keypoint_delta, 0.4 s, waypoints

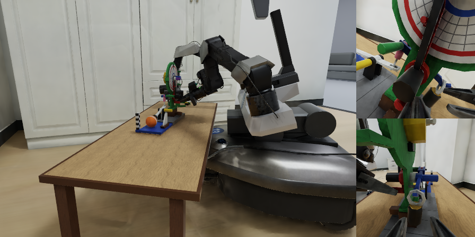R -35 214 1228, -13 26 -96, -99 0 13, 31. L 6 205 1152, -90 40 16, -5 -46 89, 0. Camera 600, 0 25 97, 100 0 0

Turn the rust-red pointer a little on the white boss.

R506474540497540515506540514 L506493510499501501499501501
